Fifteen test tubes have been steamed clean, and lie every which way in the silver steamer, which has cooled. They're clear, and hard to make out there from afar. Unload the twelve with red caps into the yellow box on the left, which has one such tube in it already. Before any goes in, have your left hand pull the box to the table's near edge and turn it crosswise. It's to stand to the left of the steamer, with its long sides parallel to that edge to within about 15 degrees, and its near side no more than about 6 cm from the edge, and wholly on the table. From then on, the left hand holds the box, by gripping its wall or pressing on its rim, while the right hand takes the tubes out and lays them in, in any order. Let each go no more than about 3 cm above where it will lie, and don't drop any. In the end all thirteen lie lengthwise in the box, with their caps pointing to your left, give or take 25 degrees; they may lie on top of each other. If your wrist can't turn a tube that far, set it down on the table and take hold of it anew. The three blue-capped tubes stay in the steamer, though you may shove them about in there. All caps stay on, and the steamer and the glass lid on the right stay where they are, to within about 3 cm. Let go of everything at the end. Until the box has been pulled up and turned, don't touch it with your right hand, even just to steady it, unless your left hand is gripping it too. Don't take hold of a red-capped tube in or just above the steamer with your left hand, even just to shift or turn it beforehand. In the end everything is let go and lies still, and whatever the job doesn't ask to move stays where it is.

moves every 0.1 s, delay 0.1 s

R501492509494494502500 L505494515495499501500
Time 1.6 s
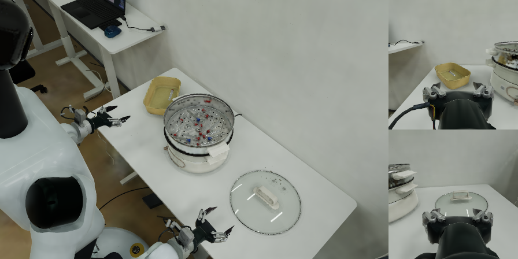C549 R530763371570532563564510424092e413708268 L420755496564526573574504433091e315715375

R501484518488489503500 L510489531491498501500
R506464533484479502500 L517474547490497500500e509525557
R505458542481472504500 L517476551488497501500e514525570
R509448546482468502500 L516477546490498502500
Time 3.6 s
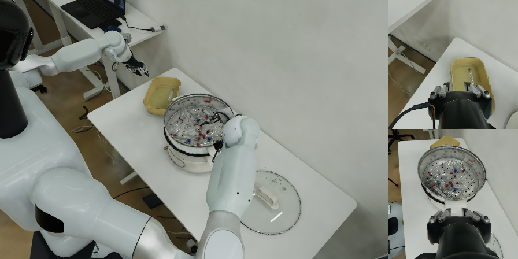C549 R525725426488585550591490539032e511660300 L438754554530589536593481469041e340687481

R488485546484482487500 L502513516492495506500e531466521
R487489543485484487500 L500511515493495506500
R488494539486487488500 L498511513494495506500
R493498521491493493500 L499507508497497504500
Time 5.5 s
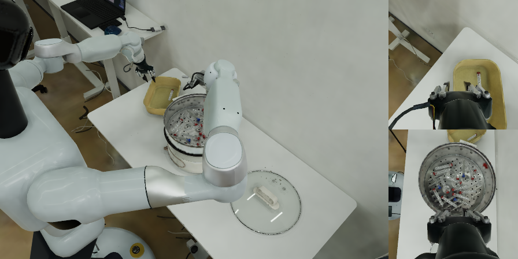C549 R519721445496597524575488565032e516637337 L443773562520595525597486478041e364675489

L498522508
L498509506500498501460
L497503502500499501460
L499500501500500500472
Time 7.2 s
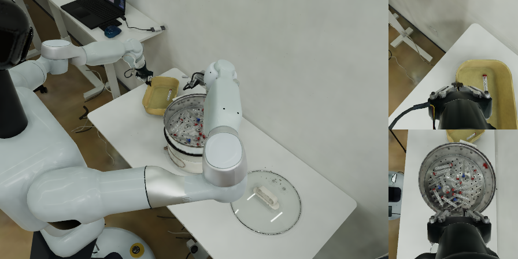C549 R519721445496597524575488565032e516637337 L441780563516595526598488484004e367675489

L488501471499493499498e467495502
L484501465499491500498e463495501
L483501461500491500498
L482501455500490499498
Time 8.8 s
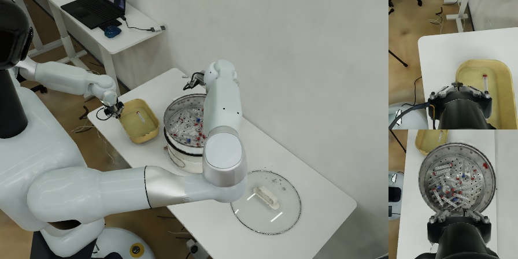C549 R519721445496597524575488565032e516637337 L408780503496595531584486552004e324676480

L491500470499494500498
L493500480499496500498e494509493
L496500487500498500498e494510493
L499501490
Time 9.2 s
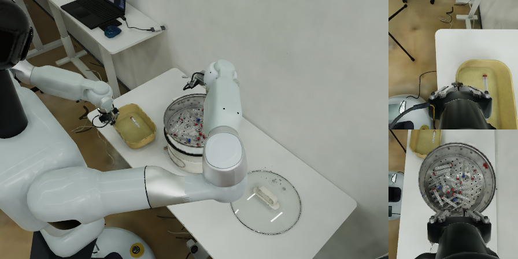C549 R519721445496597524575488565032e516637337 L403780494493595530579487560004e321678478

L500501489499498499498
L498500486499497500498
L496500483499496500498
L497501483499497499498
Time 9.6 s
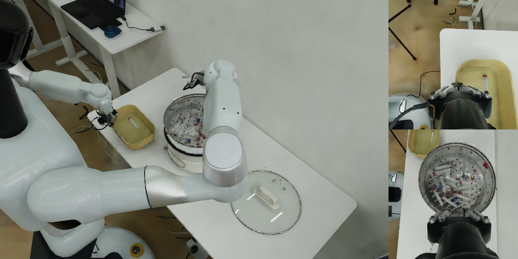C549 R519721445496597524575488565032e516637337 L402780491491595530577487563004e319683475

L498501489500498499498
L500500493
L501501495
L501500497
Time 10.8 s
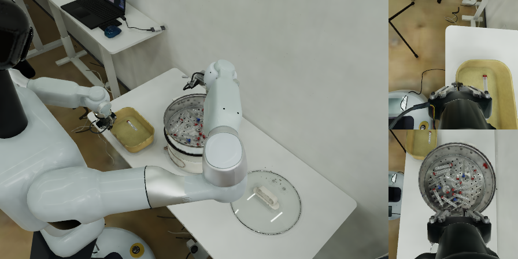C549 R519721445496597524575488565032e516637337 L401780487491595530575487564004e317689469

R500501505500493498500
R501503509500486495500
R501507516499476491500
R500510521498469488500
R500512525497464486500
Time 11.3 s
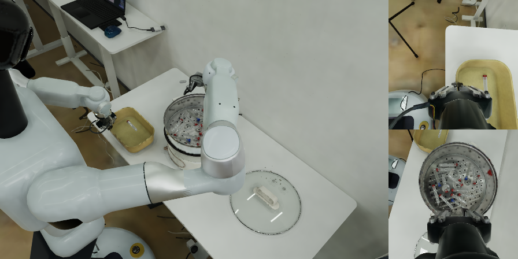C549 R519723450498597523554482582032e515636342 L401780487491595530575487564004e317689469

R500513526497461486500
R501515526497461486500
R501517525496461486500
R501520523495461486490
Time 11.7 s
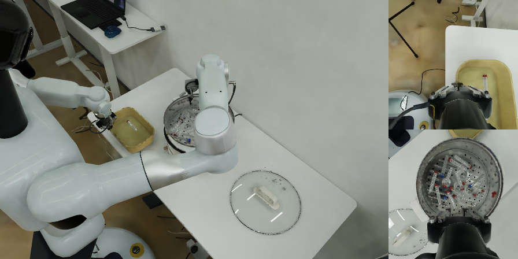C549 R519728461507598520496480598032e512635354 L401780487491595530575487564004e317689469

R500523521495461486490
R500525516495464487493
R500526512495466488500
R500522507495474491500
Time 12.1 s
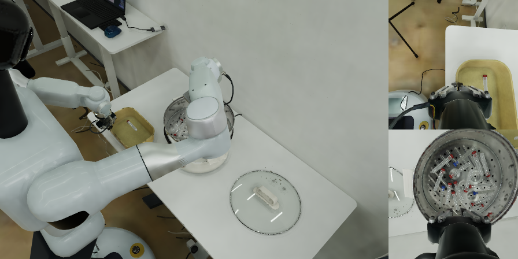C549 R520736469515597521441492581022e508636364 L401780487491595530575487564004e317689469

R500518503496482494500
R499510501498491497500
R499505499
R499502499
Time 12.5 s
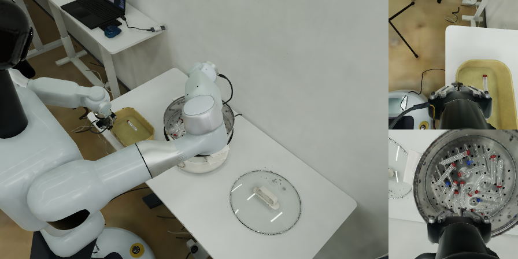C549 R520741470519596520425501566022e507638367 L401780487491595530575487564004e317689469

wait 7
R501513502
R503525503
R502527502
R502521502
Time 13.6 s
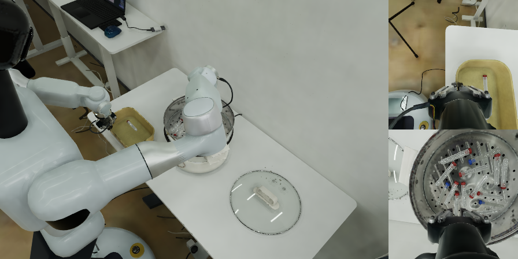C549 R520747470518596520425501566022e506641369 L401780487491595530575487564004e317689469

R502514503
R501510502
R500506502500501500492
R500504502500501500492
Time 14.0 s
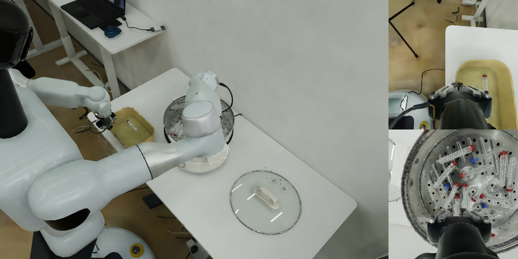C549 R521753471518596520425501566021e506644370 L401780487491595530575487564004e317689469

R500503501500500500494
R501502500
R501501500500500500486
R501500499500501500486
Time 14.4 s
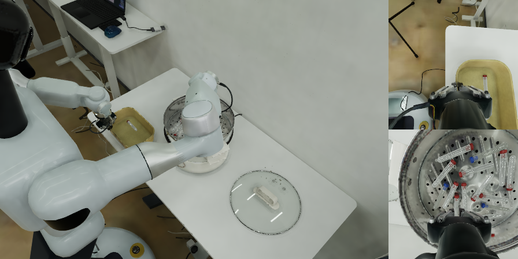C549 R521753471518596520425501566012e505645371 L401780487491595530575487564004e317689469

R501500499500500500491
R500500500500500500492
R500500500500500500492
hold
R495485500501501501492
R491470500
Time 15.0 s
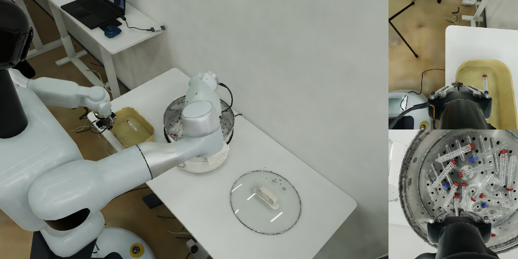C549 R520753471518596519425501566010e506644370 L401780487491595530575487564004e317689469

R485461507505505508492
R481460511509510514492
R472459515511516521492
R462456520511518526492
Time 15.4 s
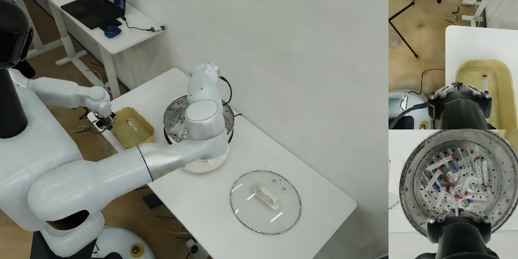C549 R512740473505597525434484573010e508640366 L401780487491595530575487564004e317689469

R455458526510518527492
R452463528508519526492
R446473528506518525492
R443478528504517524492
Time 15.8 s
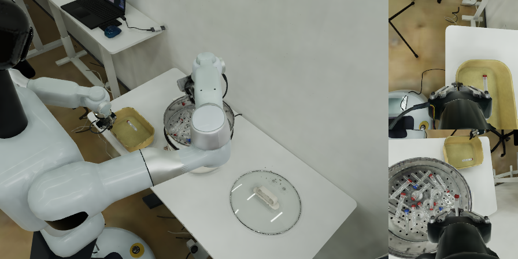C549 R494724483478589540468455584010e510642362 L401780487491595530575487564004e317689469

R440489527502517523492
R436498527500516521492e493531513
R438518518498516518492e492538512
R440532512497516517492
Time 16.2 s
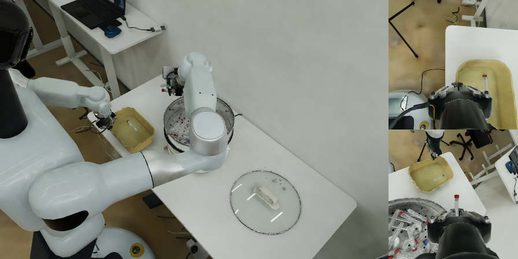C549 R473721494465580549507450586010e508652365 L401780487491595530575487564004e317689469

R447546498495517515492
R453551490494517513492
R457554483493517510492
R460554480493518508492
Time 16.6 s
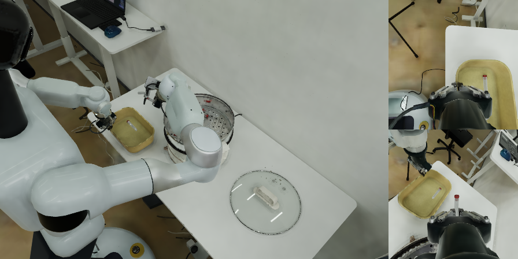C549 R455739494464576554538460583010e505668366 L401780487491595530575487564004e317689469

R462556482493519506492e482550495
R465559485492520505492
R470561493493520504492
R475563499493520503492
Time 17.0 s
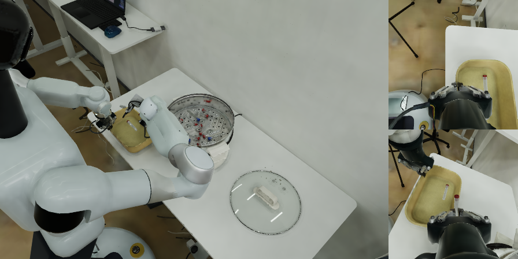C549 R444763488476580555564470571010e498685365 L401780487491595530575487564004e317689469

R484553503495516502492
R495542505496509498492
R499527507498505499492e486505513
R498520505
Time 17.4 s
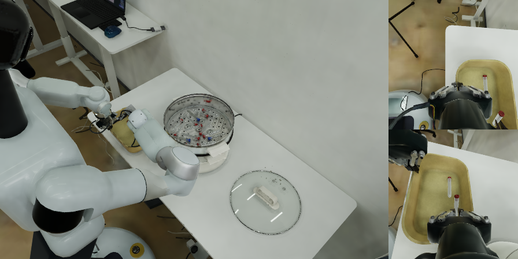C549 R440781489485582555578476558010e490693371 L401780487491595530575487564004e317689469

R500511501500500499514
R501508498499500499508
R502506497499500500505e502493504
R502501501e503492505
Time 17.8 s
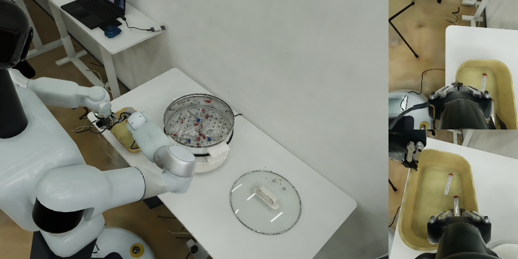C549 R439786490485583554578477558018e488693373 L401780487491595530575487564004e317689469

R503498502
R502498502
hold
hold
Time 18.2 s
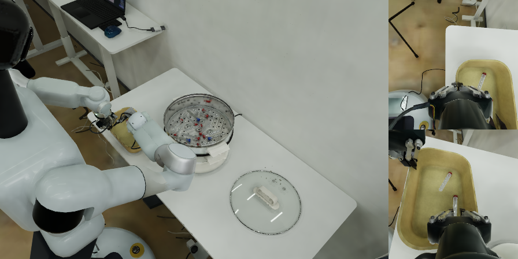C549 R439786490485583554578476558018e488692374 L401780487491595530575487564004e317689469

hold
hold
hold
hold
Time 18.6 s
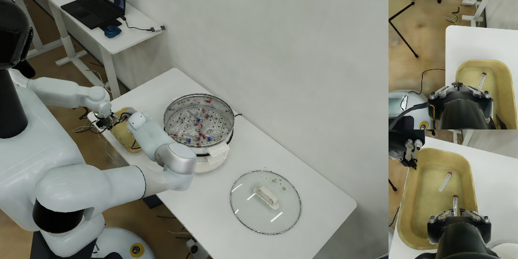C549 R439786490485583554578476558018e488692373 L401780487491595530575487564004e317689469

R497493499500502502500
R495486498500504505500
R491484499501508513507 L504500497
R488487500501512519507e506507484 L507500493
R483491499500516525505e502513483 L510501488
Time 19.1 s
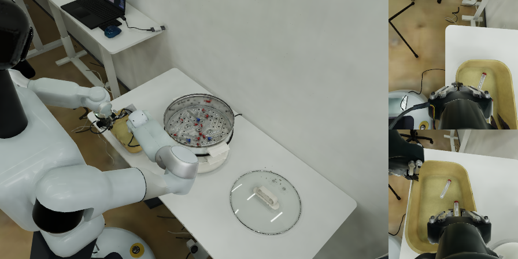C549 R436780490479580556585486551021e489693371 L402780487491595530575487564004e318691469

R479492500499517527500 L511501486
R481498498499513522500 L510500487
R485502497499509517500 L508500489
R493503498499505509500e500502497 L504500494
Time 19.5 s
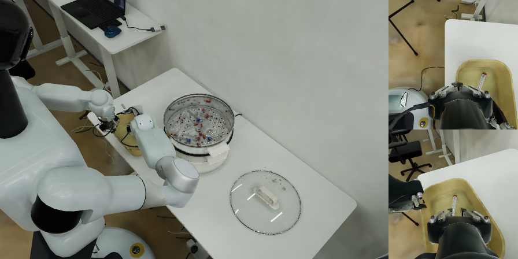C549 R428778490466571561593516534023e488699365 L406780482492595530576486564004e320696466

R500503498499502503500e503496502 L501500497
R503502499
R502501500
hold
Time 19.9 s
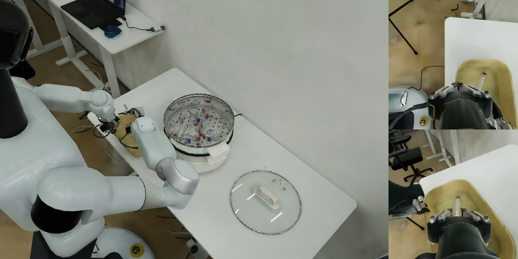C549 R427778490464570562593521531023e488700364 L407780481492595529576486564004e320697466

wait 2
R498512504 L500500500500500500498
R496524508500501500500
R494524506
R492518503
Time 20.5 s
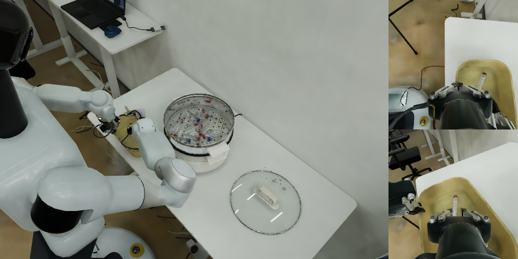C549 R427784492465570562593521530023e486701366 L407780481492595529576486564004e320697466

R495510503500500500490e496497509
R496507502500500500490e499495508
R498503501500500499493
hold
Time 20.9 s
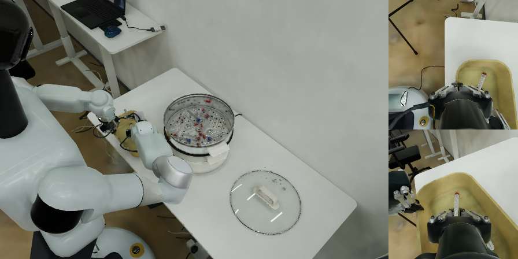C549 R425788492465570562593521530015e484701368 L407780481492595529576486564004e320697466

R499499500500500500486
R499498500500500500486
R499498500500500500491
R499499500500500500491
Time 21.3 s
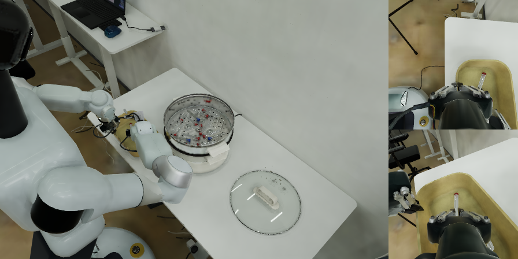C549 R425788493465570562593521529010e484701369 L407780481492595529576486564004e320697466

R500499500500500500491
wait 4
R500498500501495497492
R500496500502491494492
R501497501506481487492
R500499501510472481492
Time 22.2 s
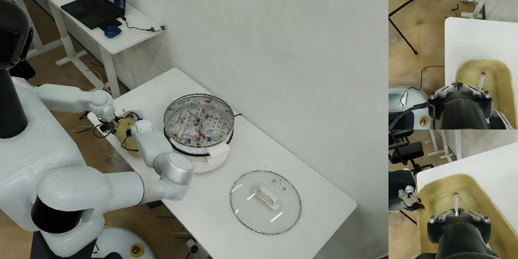C549 R425786492463570561591514540010e485698371 L407780481492595529576486564004e320697466

R502502501509476483492
R502504501507483489492
R500503500504491495514e498501501
R501502500501498498508e498507496
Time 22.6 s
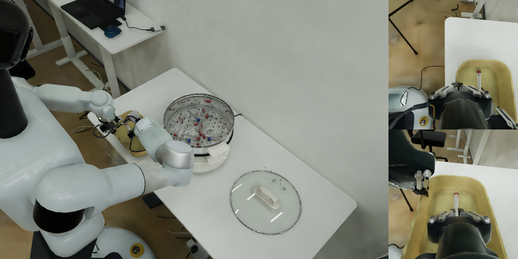C549 R425786493459571557576491565010e487690376 L407780481492595529576486564004e320697466

R499501500500501501506
R498501499
hold
hold
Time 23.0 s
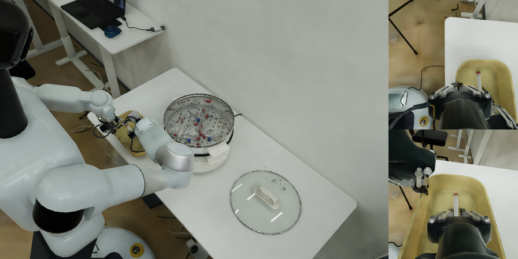C549 R425787493459571558575490565018e488691375 L407780481492595529576486564004e320697466

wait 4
R507481497
R514461495
R520456499498505501500
R520462500496510502500
R520461500493520506500e511502482
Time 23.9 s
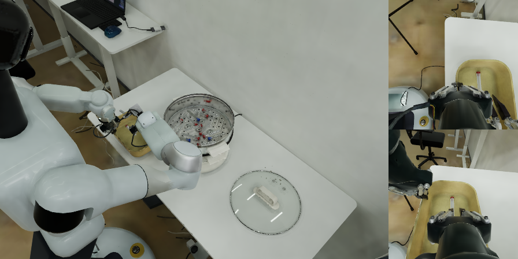C549 R430775491461572557579494561018e493687371 L407780481492595529576486564004e320697466

R523455500491529510500e507510480
R520455500492530512513 L498500501
R518459498493528511513 L497500503
R520460498494528511509 L493500507
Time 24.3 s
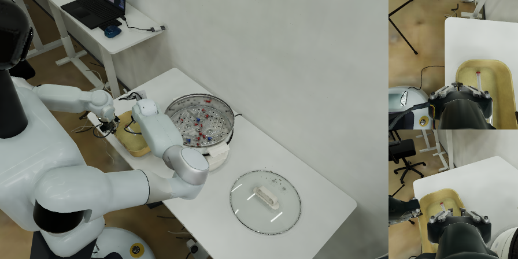C549 R440759490475576560596511525024e496688365 L407780481493595529576486564004e320697466

R523457499495528511500e505495496 L490500512
R525454500495531514500e503498496 L488500514
R528452500495533515500 L489500515
R530448499495535518500 L491500512
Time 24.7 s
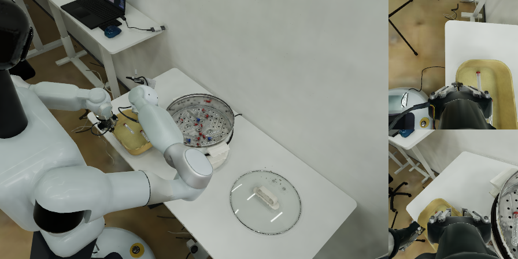C549 R450743488489578561593530479029e498687364 L404780484493596529576486564004e317694466

R530448497495537520500 L493500509
R532449497495538521500e506485505 L496500505e497501497
R533452496495537522500e509478506 L498500504e499503497
R546460493494537520500 L500500502
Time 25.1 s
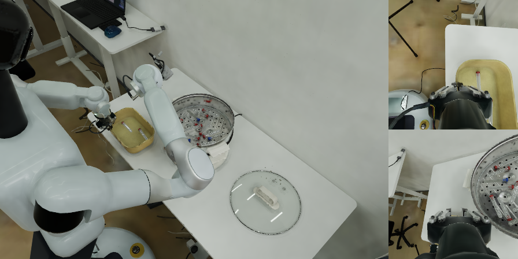C549 R462725485498582557556549433029e498686365 L402780487493595529576486564004e315693466

R552469489494537521500 L500500502
R552491486493537522500 L500500502
R552508484491537522500e510493488 L500500502
R544529484489537522493e506497491
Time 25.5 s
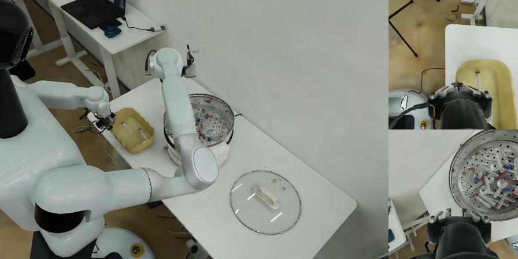C549 R480717480499587549496549413029e500682364 L402780487493595529576486564004e315694465

R543537487488537520493
R527544493488535520495
R517547497488534519500
R504540501490526514500
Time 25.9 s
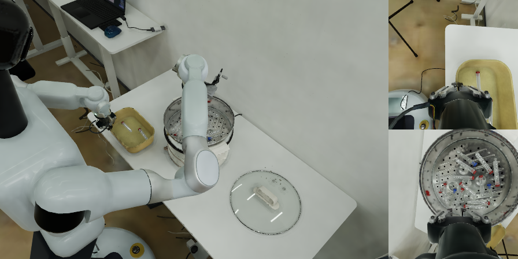C549 R495732476496594535440525425024e500684364 L402780487492595529576486564004e315694465

R499532504492518510500
R497516504496508505500
R498505502
R499499501
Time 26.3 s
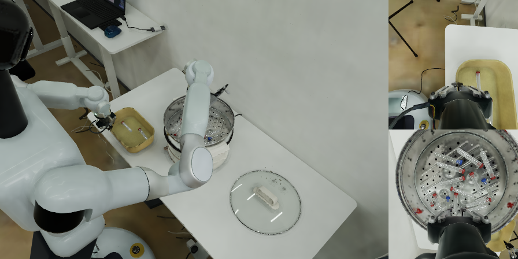C549 R496742476491596528422511438024e496686368 L402780487492595529576486564004e315694465

R498499501
R498499501
R498499501
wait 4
R499512503
R499524506500499500500
R497527505
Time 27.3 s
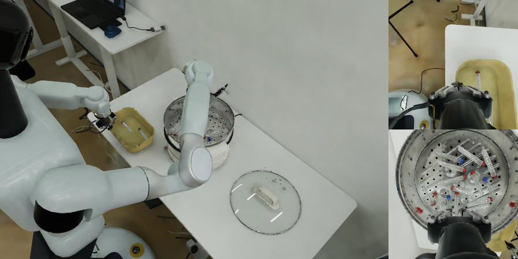C549 R495744478492596528423512438024e495687369 L402780487492595529576486564004e315694465

R497522503
R498515502
R499511501
R500508501500500500491
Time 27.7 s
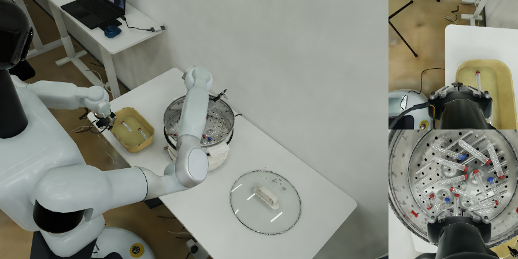C549 R495751479491596528423511437024e492690371 L402780487492595529576486564004e315694465

R500507500500500500491e494507501
R500505500500500500493e495507500
R498503500
R499500500500499500485
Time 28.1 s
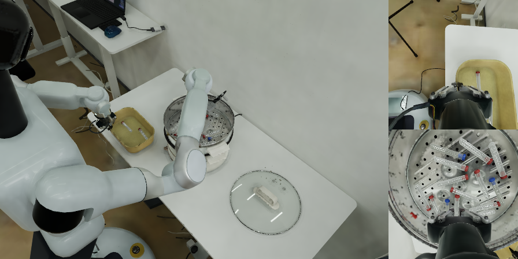C549 R495753480491596528423511438015e491691371 L402780487492595529576486564004e315694465

R500500499500500500486
R500500499500500500492
R501500499500500500492
R501501499500500500492
